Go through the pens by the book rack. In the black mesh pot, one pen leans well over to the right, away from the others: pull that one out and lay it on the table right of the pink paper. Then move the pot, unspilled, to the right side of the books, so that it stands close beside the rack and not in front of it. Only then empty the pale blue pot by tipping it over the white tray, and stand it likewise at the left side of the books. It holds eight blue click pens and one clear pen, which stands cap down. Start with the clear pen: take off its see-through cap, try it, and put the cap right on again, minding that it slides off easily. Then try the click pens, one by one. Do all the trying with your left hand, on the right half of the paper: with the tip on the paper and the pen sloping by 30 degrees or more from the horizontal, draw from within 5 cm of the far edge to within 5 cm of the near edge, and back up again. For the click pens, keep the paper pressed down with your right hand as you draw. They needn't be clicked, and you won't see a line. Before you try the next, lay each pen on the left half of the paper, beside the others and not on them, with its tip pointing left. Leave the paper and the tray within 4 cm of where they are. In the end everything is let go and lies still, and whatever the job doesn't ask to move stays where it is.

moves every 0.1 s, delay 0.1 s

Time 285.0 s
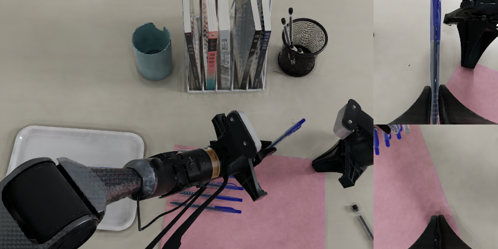C566 R558716318430571495541545580000 L535703323578550537541503409007

R503505499 L477507480504502521493
R503504499 L475508478504503523493
R503504499 L474508476503505523493
R503505499 L473508475502506524493
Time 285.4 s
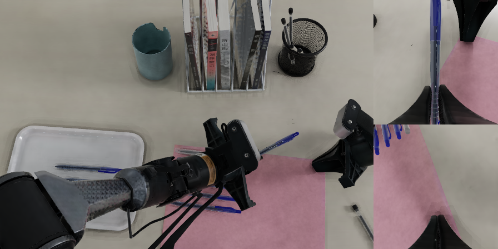C566 R558716318430571495541545580000 L528703318566564539537518409007

R503505499 L473508475500506524493
R503505499 L472508474499507524493
R503504499 L471509474497508523493
R503504499 L471508474496508522493
